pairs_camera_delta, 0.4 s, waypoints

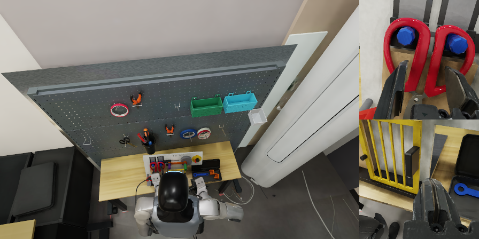R 78 385 1194, -44 -42 79, 89 -28 35, 0. L -139 314 1206, -17 -69 70, 99 -10 14, 40. Camera 1328, 0 -57 -82

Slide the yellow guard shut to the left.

R: position x=+0 y=+0 z=+0 rotation rx=-0.1 ry=+0.0 rz=+0.0 | L: position x=-3 y=+18 z=-15 rotation rx=+1.3 ry=-1.0 rz=+5.3 grip=+1
